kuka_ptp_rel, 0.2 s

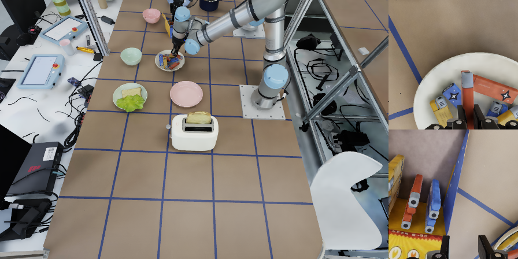R joints 86 -79 115 -138 -71 -220, 562 -194 138, 20 32 -93, -62 77 13, 34. L joints -103 -111 -110 -38 83 187, 542 72 82, 14 -17 -97, 36 93 -11, 12. Camera 456 1138 999, -4 -49 -87, -100 -1 5

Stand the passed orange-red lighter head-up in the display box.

R: PTP_REL {A1 -0.08, A2 0.06, A3 -0.11, A4 0.69, A5 2.64, A6 -3.19}
R: GRIP(34.5)
L: PTP_REL {A1 0.90, A2 0.44, A3 0.07, A4 -0.84, A5 -2.24, A6 -5.89}
L: GRIP(0.0)
